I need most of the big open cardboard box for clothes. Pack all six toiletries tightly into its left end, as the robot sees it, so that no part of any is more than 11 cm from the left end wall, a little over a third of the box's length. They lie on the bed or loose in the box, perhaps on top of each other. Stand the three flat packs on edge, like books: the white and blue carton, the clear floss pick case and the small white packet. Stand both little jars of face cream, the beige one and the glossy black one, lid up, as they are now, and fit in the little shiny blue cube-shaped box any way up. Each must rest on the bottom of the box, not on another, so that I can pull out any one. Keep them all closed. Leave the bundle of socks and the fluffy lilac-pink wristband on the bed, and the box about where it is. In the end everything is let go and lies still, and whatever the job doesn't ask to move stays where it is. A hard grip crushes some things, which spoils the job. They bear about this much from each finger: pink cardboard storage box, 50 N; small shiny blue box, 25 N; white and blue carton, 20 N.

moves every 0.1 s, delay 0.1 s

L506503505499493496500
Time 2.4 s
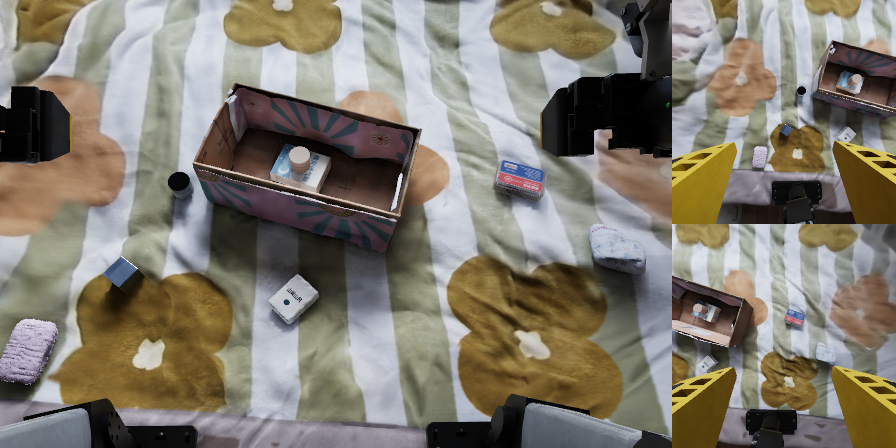C564 R573597315500586551600498503093 L422596313496590543600503501093

L513507510499487491500
L526514519496478485500
L536521527494471480500
L548528535491464477494
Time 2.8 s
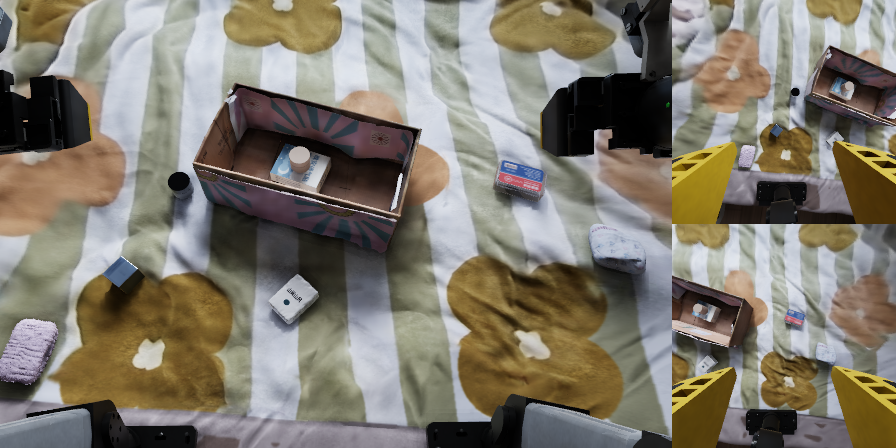C564 R573597315500586551600498503093 L430600317502592540599491515093

L554533539488458475494
L559535540486457477493
L559535539485456479500
L559533539485456482494
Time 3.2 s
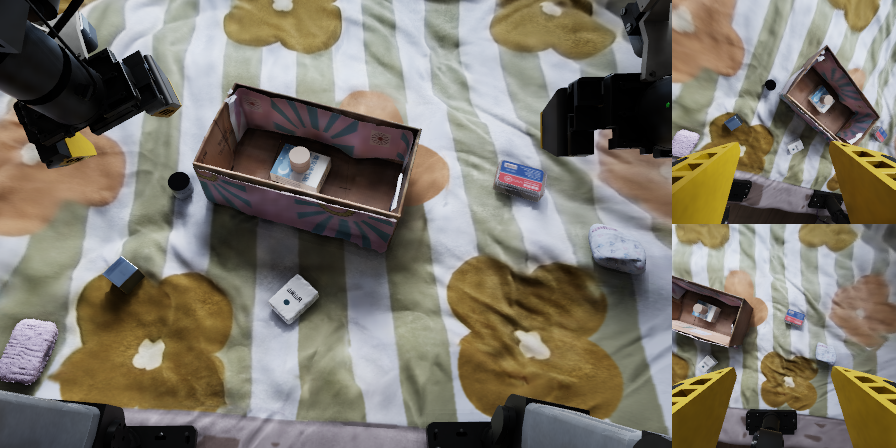C564 R573597315500586551600498503093 L449615327512596524584477550084

L559530540486457485500
L559533539486458488493
L559538537485460490495
L556546533485463492491
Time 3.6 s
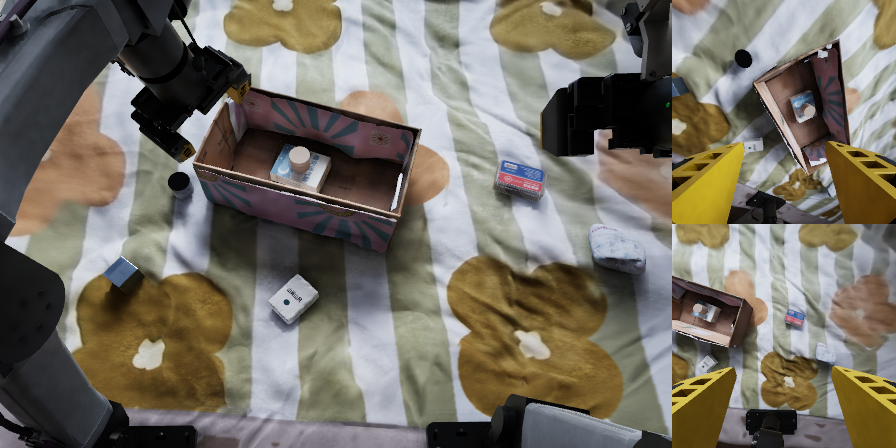C564 R573597315500586551600498503093 L469627340516598514556480580076

L553552530486466494493
L544551524488472496492
L539548520490477497495
L529535513493486498495
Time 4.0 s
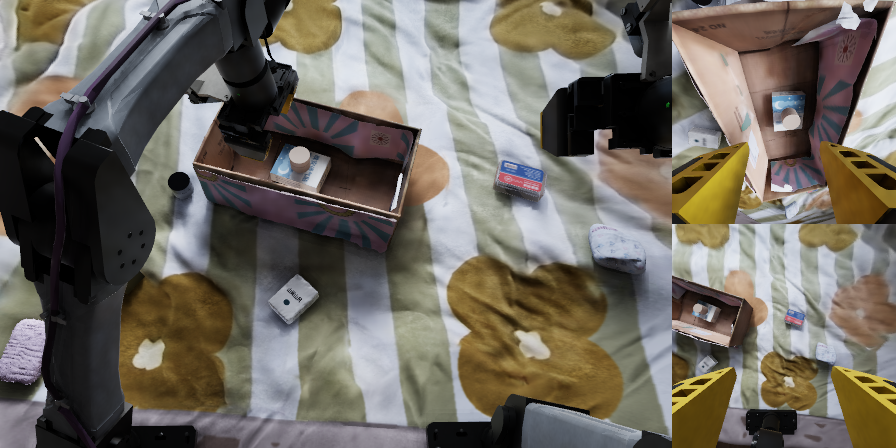C564 R573597315500586551600498503093 L484645349516599506531490595065

L522526510495493499500
L514513504497497499500
L509505500
L505502496
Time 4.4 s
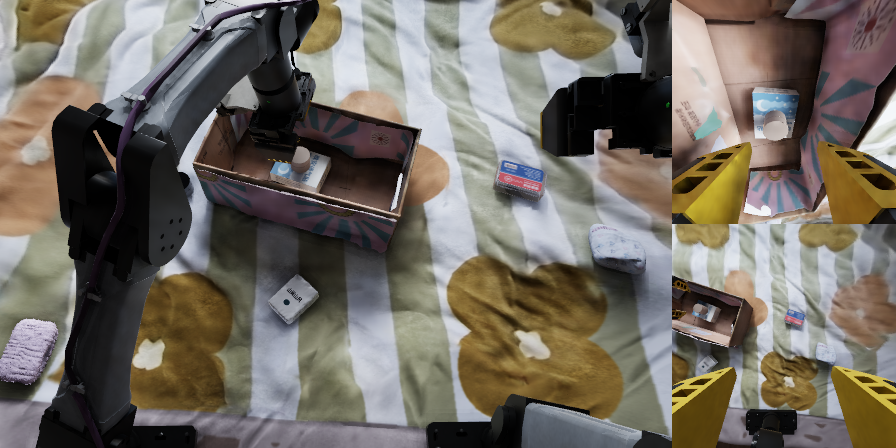C564 R573597315500586551600498503093 L488652353516599505525491596062

L505501496
L505501496
L505501496
L504503495497501500500
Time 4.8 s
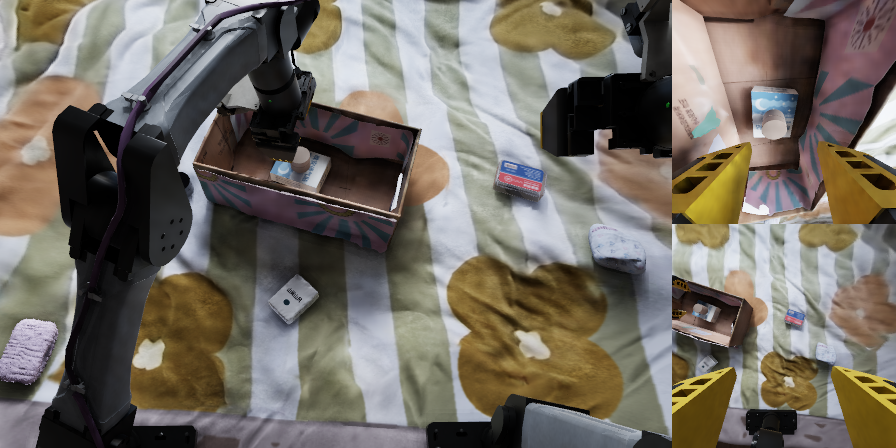C564 R573597315500586551600498503093 L489651354517598506524490596062

L501505494496501501500
L499505493496500501500
L498502494497500501500
L498500496
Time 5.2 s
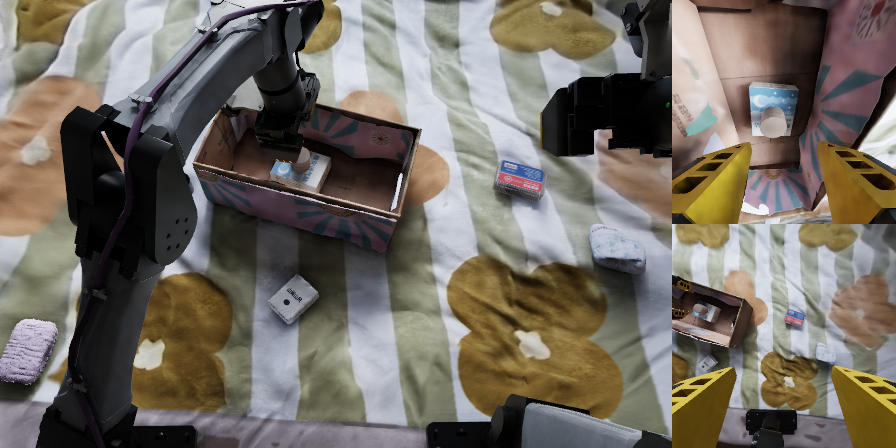C564 R573597315500586551600498503093 L490652353517598504525492597062

L498500497
L499499498
hold
hold
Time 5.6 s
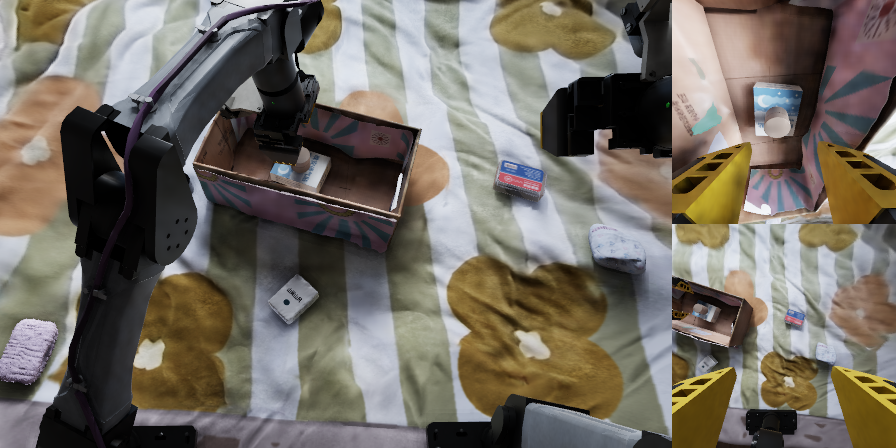C564 R573597315500586551600498503093 L490652352517599503525493597062

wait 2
L500508495496500503500
L500517490492499505500
L501525492491499506500
L501530495491500506500
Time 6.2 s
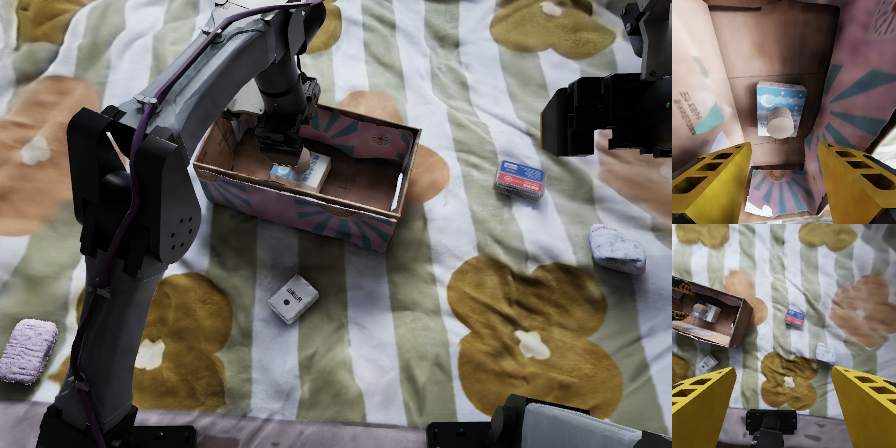C564 R573597315500586551600498503093 L491655351515599498525498597062

L500527499494500504500
L500522502498500502500
L499513501
L499509501
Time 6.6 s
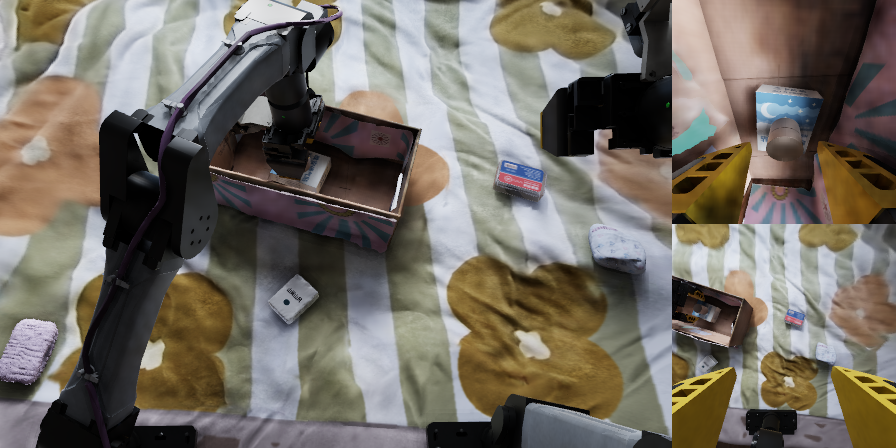C564 R573597315500586551600498503093 L491662350512599492525505597062

L500506503
L500503505502500500500
L501502505502500500495
L501501506502500500495
